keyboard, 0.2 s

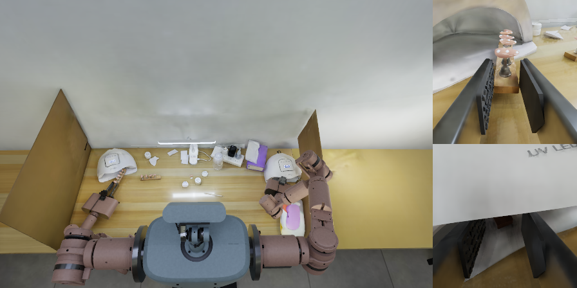R 397 1347 673, 29 50 81, 94 0 -34, 32. L -527 1349 617, 28 20 94, 96 1 -28, 22. Camera 1380, 2 83 55, 100 -2 0

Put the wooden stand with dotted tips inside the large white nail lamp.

L> a9 r1 w25 q5 x6
